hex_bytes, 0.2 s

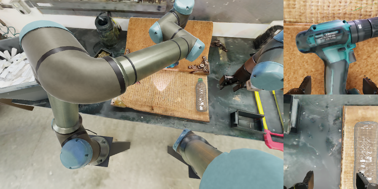R 426 570 260, 0 100 -5, -99 0 15, 65. L 152 577 560, 1 97 24, -99 -2 15, 76. Camera 748, -5 92 38, 100 6 0

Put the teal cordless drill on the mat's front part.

8008008008008008004157FD7FD83C800800800223
